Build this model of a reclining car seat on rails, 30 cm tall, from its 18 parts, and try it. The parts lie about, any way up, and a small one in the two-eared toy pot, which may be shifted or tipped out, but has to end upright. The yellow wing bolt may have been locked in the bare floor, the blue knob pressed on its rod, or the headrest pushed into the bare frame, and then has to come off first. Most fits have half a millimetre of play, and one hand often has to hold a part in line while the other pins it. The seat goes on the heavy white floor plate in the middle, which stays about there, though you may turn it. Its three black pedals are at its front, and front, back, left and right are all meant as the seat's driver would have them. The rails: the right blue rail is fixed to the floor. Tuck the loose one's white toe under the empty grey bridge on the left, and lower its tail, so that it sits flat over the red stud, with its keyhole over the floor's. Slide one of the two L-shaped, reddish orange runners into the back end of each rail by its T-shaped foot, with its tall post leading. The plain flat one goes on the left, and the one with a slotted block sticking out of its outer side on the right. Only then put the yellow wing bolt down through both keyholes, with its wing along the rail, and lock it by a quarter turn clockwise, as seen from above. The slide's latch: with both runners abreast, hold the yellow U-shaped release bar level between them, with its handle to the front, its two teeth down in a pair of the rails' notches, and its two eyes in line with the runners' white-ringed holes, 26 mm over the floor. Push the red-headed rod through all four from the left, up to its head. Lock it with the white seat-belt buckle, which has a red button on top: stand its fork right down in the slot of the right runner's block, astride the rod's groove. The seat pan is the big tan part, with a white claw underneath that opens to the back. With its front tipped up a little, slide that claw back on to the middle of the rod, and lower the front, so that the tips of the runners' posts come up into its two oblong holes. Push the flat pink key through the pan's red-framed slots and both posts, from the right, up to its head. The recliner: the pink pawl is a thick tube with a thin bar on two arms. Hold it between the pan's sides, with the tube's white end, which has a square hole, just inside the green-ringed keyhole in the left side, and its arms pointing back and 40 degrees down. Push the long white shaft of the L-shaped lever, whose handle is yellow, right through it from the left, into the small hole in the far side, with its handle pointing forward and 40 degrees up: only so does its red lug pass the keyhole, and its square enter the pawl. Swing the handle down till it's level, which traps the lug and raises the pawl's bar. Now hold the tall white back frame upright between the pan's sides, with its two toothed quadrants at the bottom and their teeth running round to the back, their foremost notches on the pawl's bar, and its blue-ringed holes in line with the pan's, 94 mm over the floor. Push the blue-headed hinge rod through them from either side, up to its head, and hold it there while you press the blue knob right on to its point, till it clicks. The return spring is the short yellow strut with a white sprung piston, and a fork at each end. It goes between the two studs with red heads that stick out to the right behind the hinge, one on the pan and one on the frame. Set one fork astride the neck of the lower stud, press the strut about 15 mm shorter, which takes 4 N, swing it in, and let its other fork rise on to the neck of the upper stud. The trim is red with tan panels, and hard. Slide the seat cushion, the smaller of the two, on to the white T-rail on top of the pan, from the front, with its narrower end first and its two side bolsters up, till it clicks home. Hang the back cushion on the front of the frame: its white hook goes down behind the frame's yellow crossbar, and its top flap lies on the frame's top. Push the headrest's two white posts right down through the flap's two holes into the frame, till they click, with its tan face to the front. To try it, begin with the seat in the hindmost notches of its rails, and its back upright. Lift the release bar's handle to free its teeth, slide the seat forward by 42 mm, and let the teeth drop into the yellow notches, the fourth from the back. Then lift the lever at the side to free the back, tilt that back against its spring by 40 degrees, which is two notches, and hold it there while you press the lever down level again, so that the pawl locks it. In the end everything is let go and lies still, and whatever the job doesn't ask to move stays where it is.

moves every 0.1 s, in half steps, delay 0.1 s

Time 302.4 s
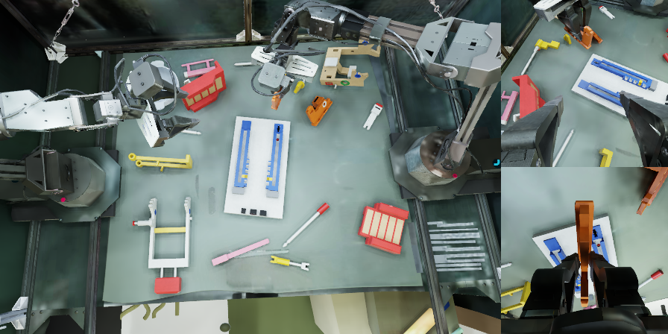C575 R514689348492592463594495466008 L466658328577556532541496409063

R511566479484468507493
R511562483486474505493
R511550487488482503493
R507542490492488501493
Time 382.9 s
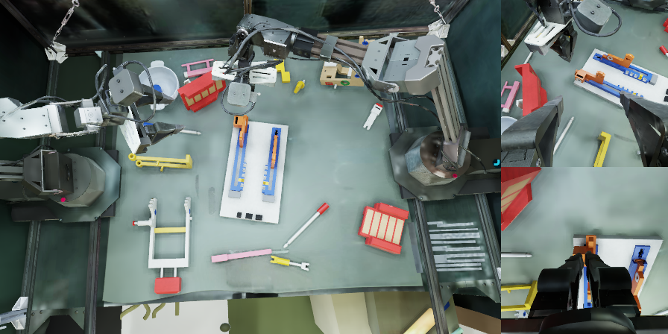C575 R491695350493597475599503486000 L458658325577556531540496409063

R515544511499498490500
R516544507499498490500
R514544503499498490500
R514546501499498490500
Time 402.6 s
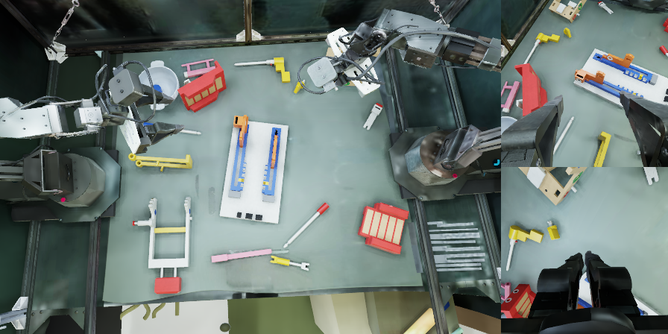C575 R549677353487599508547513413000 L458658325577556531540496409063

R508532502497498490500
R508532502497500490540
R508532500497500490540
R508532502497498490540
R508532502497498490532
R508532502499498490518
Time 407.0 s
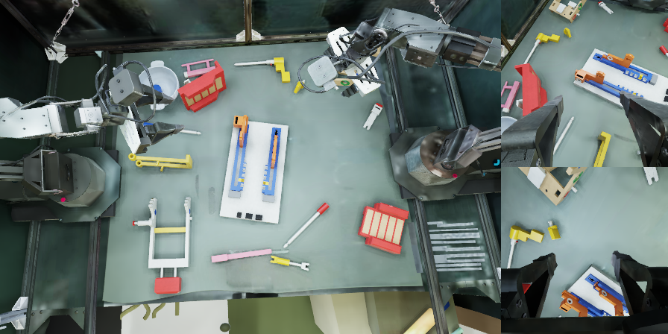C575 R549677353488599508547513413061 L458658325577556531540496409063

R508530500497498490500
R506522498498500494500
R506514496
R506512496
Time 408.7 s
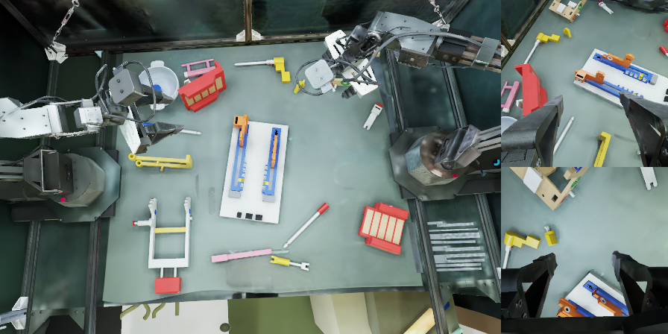C575 R550680354491599507548510413061 L458658325577556531540496409063

R502506498
R502504498
R500504498
R500504498
R500504498
R502504498
R502504498
R502504498
R502504498
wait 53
R486498503498494500460
R470498506496488500460
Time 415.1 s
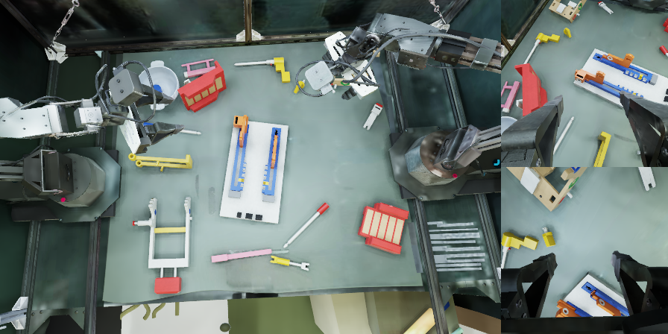C575 R550681353492599506548509413048 L458658325577556531540496409063

R443500508494478498460
R425500511492470498479
R437498508494474500492
R436502506494474502500
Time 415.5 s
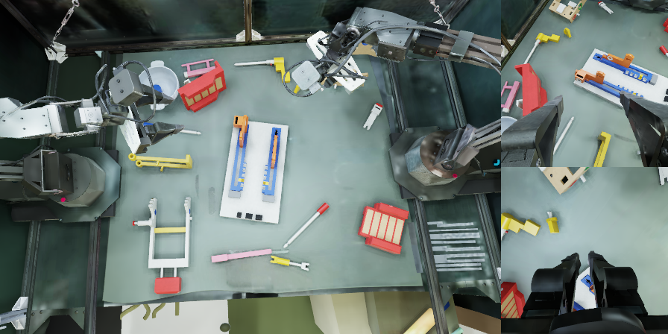C575 R540682355493600501561505421006 L458658325577556531540496409063

R425504507492472501500
R434506504492474500500
R434508504492474500500
R426510503492470501500
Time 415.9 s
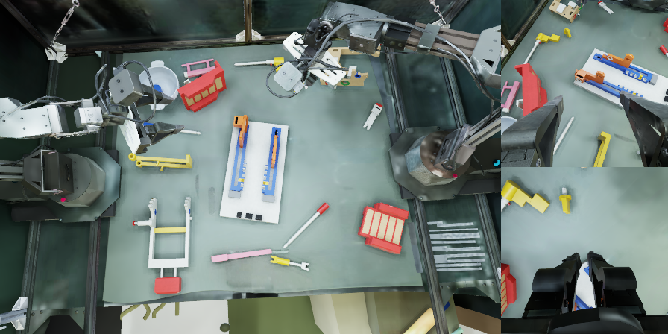C575 R528684356494600495573501432005 L458658325577556531540496409063

R438510500494474504500
R436514498492472503500
R428518497492468503500
R442514498494474504500
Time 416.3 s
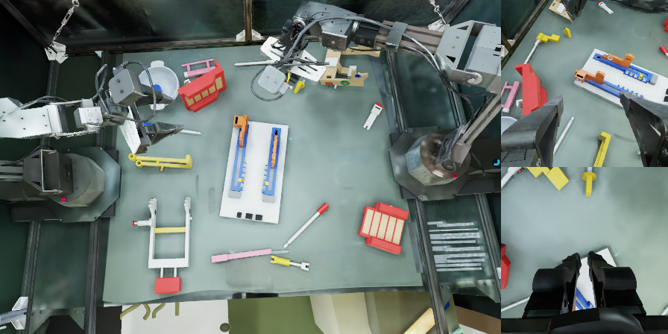C575 R517688357495599489584498446005 L458658325577556531540496409063

R440518492492474503500
R434524494492470505500
R446518495494474504500
R444520491492474505500
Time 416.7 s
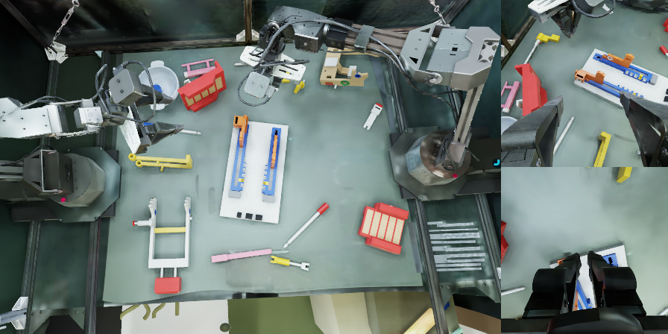C575 R507694356497599484592496461005 L458658325577556531540496409063

R439526488490468507500
R451520489492474505500
R459520487494478506500
R463522488494480506500
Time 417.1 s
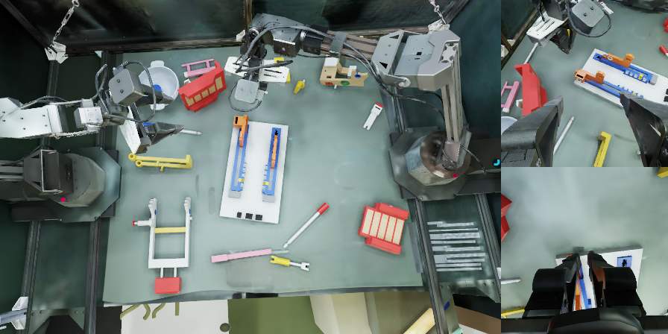C575 R499700354498598478597496476005 L458658325577556531540496409063

R465522488494480506500
R476508493498488506500
R484504495500494504500
R488506495
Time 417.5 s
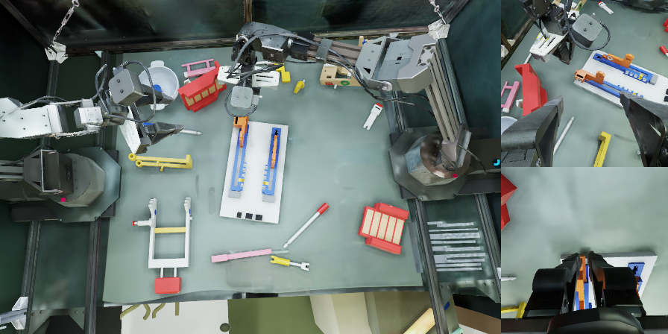C575 R495705353499597475599497484005 L458658325577556531540496409063

R490508495
R490506495500496504500
R494506498
R496500496
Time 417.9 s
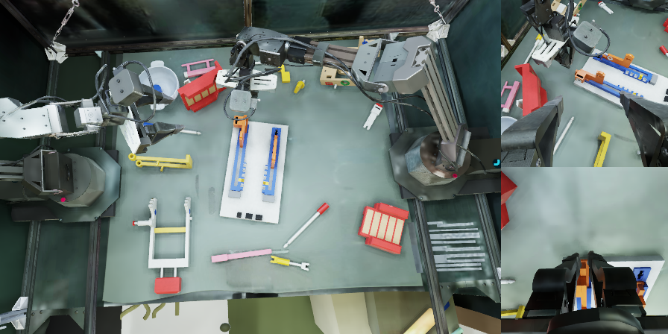C575 R494708352499597475599497486005 L458658325577556531540496409063

R496500496
R498504494
R498508494
R500502494
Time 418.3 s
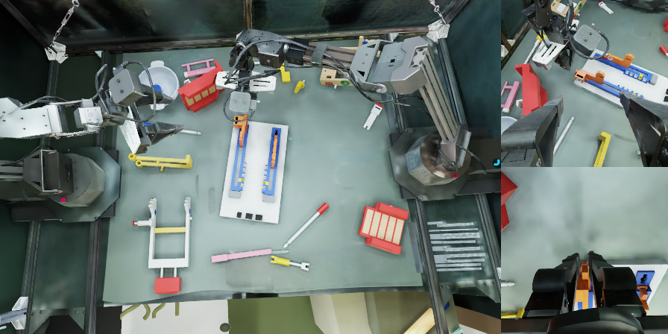C575 R493710352499597476599498486005 L458658325577556531540496409063

R500496496
R502494496
R500492496
R500492496
R500492496
R500492496
R500492496
R500492496
R500492496
R500490496
R500492496
R500492496
R500490496
R500492496
R500492496
R500490496
R500492496
R500492498
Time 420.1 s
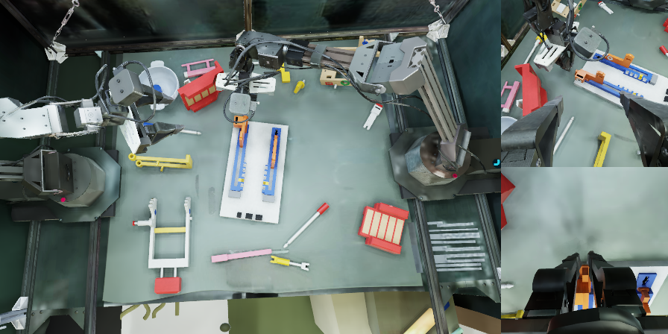C575 R493711352499597475599498486005 L458658325577556531540496409063

R500492498
R502492498
R502492498
R500490500
R498490498
R498490500
R498490500
R500490500
R498488500
R500490500
R498488500
R498488500
R498488500
R498488500
R498490500
R498490500
R498488496
R497488492
R495488484
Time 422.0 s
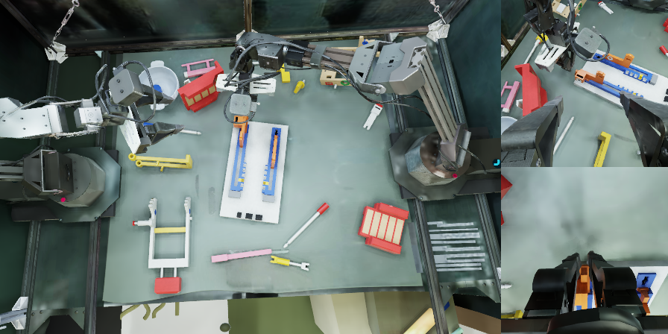C575 R494711351499597475599497486005 L458658325577556531540496409063

R495488478
R496486474
R494480472
R492476471
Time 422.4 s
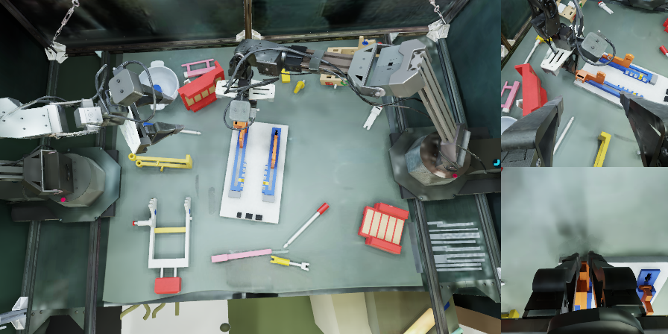C575 R493713347500597475599496487005 L458658325577556531540496409063

R492476469
R493476480
R493476482
R495478484
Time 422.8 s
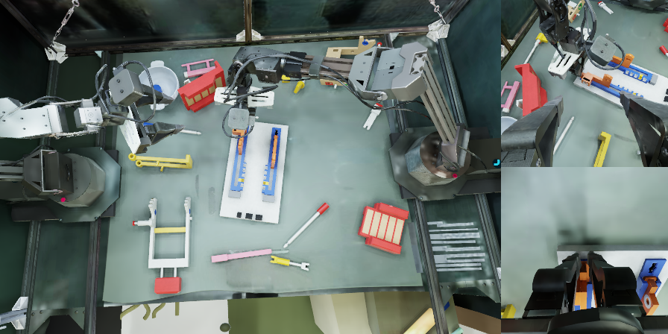C575 R493713343500597475599496488005 L458658325577556531540496409063

R495478484
R493478482
R494478476
R494478476
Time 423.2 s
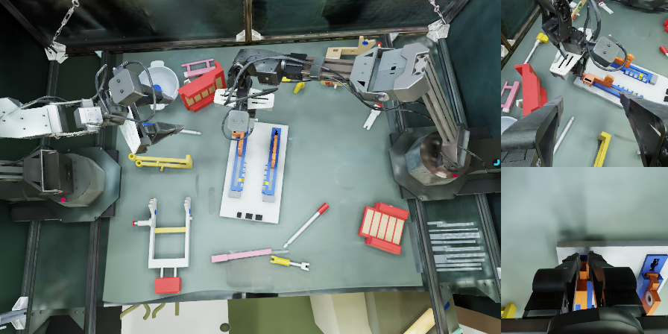C575 R492712341500597475599497487005 L458658325577556531540496409063

R495478484
R495480490
R496478494
R496480496
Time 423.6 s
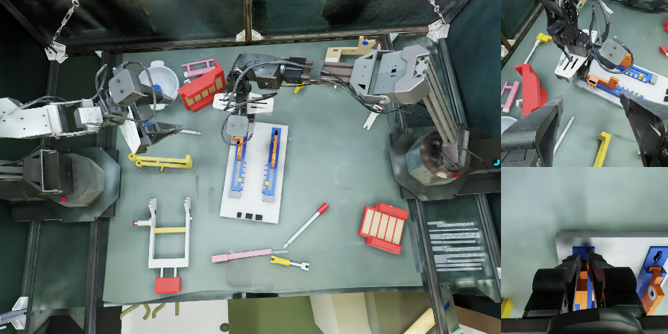C575 R492712338500597475599497487005 L458658325577556531540496409063

R496480498
R496478498
R496478500
R498480498
R496478498
R496482500
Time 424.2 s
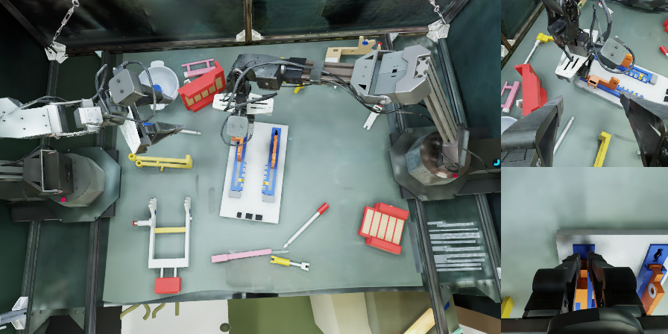C575 R492712338500597475599497487005 L458658325577556531540496409063

R498486500
R498484500
R498486500
R496484500
R498484500
R498484500
R498484500
R498486500
R498486500
R498488500
